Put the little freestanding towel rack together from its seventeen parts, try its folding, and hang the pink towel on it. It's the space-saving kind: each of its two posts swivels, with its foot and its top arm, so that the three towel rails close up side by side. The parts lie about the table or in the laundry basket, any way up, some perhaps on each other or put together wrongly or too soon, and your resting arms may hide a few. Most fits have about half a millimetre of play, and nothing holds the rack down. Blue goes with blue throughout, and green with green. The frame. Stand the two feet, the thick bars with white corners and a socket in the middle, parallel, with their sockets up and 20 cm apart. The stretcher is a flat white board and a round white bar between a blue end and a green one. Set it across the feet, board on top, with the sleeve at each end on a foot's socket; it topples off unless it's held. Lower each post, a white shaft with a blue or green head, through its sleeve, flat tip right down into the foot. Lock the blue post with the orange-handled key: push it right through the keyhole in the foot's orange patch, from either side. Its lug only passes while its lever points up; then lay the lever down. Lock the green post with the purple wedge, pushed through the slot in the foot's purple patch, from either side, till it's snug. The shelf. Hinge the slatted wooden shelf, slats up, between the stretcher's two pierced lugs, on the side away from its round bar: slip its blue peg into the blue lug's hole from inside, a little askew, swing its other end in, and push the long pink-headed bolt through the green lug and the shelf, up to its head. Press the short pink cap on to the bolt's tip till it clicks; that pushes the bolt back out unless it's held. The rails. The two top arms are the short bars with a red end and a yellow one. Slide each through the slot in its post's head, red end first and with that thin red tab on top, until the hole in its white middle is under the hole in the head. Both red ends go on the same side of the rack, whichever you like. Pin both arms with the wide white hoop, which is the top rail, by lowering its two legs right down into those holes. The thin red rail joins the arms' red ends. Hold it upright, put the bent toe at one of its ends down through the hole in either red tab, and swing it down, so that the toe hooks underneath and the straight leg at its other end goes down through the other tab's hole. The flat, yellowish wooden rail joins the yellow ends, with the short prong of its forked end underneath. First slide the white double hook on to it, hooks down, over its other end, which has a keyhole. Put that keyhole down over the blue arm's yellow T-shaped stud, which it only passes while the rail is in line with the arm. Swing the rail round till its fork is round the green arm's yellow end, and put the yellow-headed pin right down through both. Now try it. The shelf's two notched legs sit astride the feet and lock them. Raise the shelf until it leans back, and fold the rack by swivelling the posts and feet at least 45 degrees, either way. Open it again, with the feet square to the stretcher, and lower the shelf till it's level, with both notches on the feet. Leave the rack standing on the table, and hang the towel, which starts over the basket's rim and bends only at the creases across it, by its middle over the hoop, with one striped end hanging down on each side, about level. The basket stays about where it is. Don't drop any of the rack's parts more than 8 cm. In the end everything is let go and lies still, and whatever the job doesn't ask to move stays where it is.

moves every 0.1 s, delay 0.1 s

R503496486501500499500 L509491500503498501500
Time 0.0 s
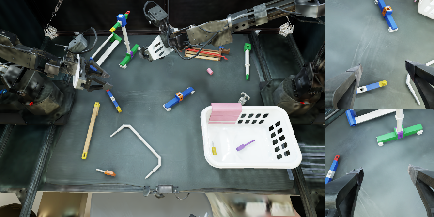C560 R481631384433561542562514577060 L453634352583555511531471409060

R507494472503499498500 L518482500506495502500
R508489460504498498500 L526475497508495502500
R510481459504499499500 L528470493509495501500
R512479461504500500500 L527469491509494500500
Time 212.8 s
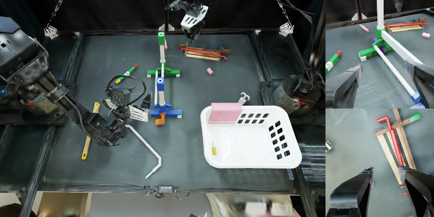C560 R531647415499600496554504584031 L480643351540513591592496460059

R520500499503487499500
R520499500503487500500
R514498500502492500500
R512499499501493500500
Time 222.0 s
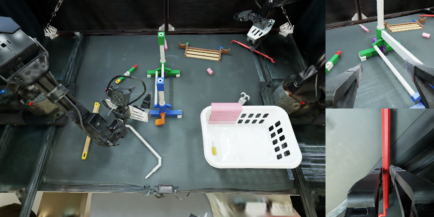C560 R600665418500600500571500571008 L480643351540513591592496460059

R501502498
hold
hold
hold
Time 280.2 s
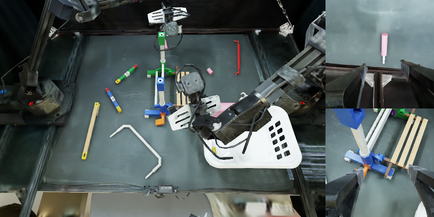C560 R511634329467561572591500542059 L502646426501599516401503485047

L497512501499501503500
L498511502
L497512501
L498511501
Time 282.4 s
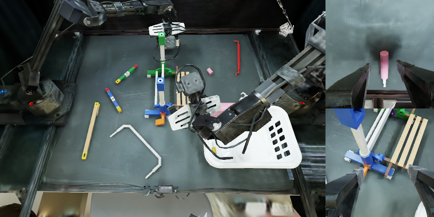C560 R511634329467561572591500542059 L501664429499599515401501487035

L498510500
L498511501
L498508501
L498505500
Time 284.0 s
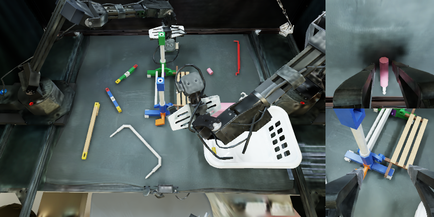C560 R511634329467561572591500542059 L500668429498599514401500487016

L500500500500501500490
L500500499500500500490
L500500500500501500490
R503502515504501502500 L500489500
R506504529508502504500 L500478501
R507505532508502503500 L501475501
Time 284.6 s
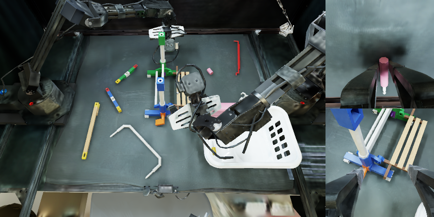C560 R511634332466559574591500542059 L500668429497599514401499488011

R507504536509501504500 L501462502500499498490
R506503540509500504500 L498452504
R505503534508500504500 L498453505500499497490
R504504535507499503500 L485467508495496498490
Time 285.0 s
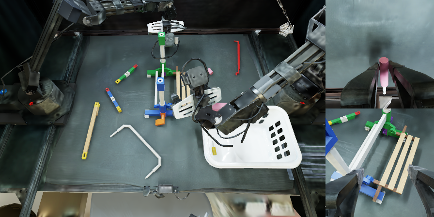C560 R513636344464549580591500541059 L499660428496599512401497487011

R504504536507498503500 L471483511489493499490
R504503536506498503500 L466490512488493499490
R506506537506496502500 L470485504489489497490
R508508539506495501500 L478478492490487494490
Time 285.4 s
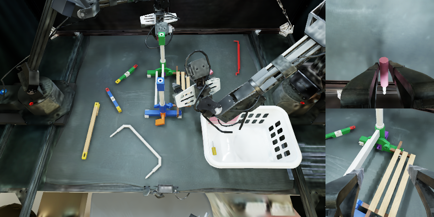C560 R514637356460541582590500543059 L490656431495600500402495481011

R508508533505495500500 L487477486492489494490
R506505520503498500500 L493473480492486493490
R504503509 L496469477491483492490
R502502502 L500465477490481490490
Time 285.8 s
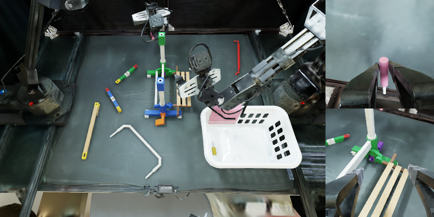C560 R515638366456537582588499547059 L485650425502599489406498466011

R502502501 L503465478489481489490
R502502500 L505468480488482489490
R502502501 L508468481488482489490
R502502501 L509470484488481490490
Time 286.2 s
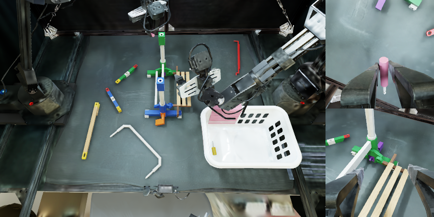C560 R515638366456536582588499547059 L486640418517596478416502446011

L510472487489480490490
L511477489490480491490
L511481490491479493490
L511485493491478494490
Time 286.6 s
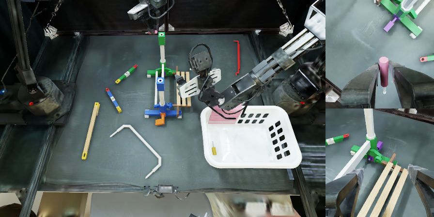C560 R516638366456536582588499547059 L490633413532591472431501427011

L512487495492478495490
L511490496492477496490
L510491497493477496490
L510493497493477497490
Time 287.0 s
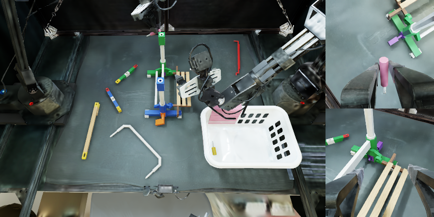C560 R516638366456536582588499547059 L493631411543586473454495411011

L511494497493478497490
L511497497492479497490
L511498496492479497490
L511500496490479497490
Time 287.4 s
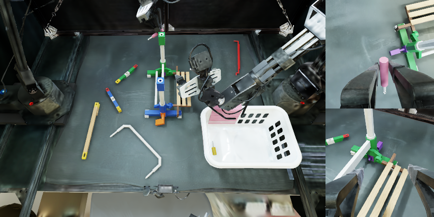C560 R516638366456536582588499547059 L496632411551584479481487403011

L511500496489480497490
L510501496489481497490
L509503497488481498490
L509505497487481498490
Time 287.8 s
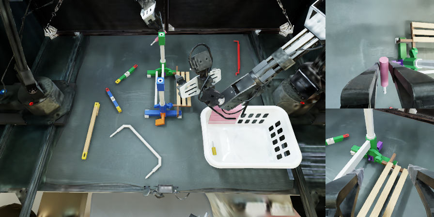C560 R516638366456537582588499547059 L499634411557580481505474404011

L509506497487481498490
L509510498486481499490
L508513498485482500490
L508516498485483500490
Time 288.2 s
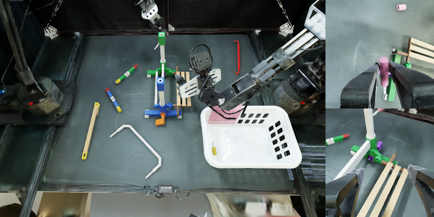C560 R516638366456537582588499547059 L501636411562576483527459413011

L507518500484482500490
L506519500484482501490
L506520500483482501490
L504520502483483501490
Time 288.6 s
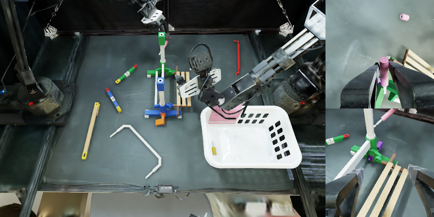C560 R516638366456537582588499547059 L504641410566573483544444430011

L504520503483483501490
L503520504484482502490
L502521505484482502490
L502521503484482502490
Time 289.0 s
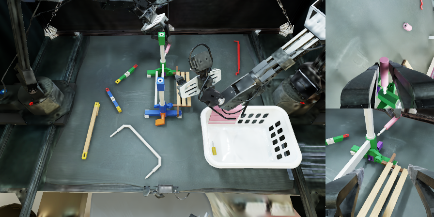C560 R516638366456537582588499547059 L505647411568571482557433453011

L501521504484482502490
L500522503483482502490
L499522503484483502490
L499515503489488501490
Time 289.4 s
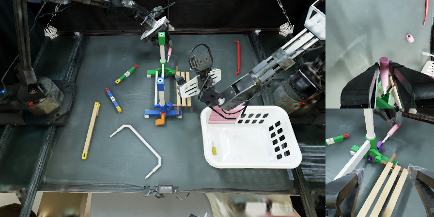C560 R516638366456537582588499547059 L506653411570569483566428480011

L499510497494492501490
L498508493495495501490
L499506491496496501490
L500505489497497501490
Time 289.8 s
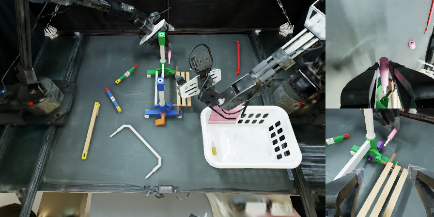C560 R516638366456537582588499547059 L505657411571569485568427493011

L501503489497497500490
L501502489497497500490
L501500489497497500490
L501498493
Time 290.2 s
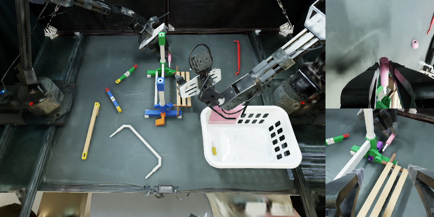C560 R516638366456537582588499547059 L505660408571569485569428498011

L502495495
L502494497
L502494499
L501494498
L501494498
